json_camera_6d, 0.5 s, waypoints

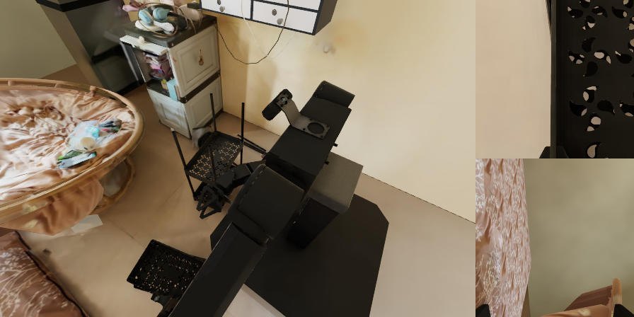R -129 190 709, -60 63 -50, -1 -63 -78, 66. L -283 582 811, -60 32 73, 35 -72 60, 3. Camera 1097, 0 -63 -78
{"right": {"position": [-0.129, 0.190, 0.709], "rotation": [0.802, 0.460, -0.380, -0.010, -0.626, -0.780], "gripper": 0.066}, "left": {"position": [-0.283, 0.582, 0.811], "rotation": [-0.719, -0.615, -0.322, 0.348, -0.721, 0.599], "gripper": 0.003}}

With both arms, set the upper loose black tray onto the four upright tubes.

{"right": {"position": [-0.129, 0.190, 0.709], "rotation": [0.801, 0.462, -0.382, -0.010, -0.627, -0.779], "gripper": 0.067}, "left": {"position": [-0.295, 0.455, 0.657], "rotation": [-0.644, -0.726, -0.240, 0.538, -0.653, 0.533], "gripper": 0.000}}
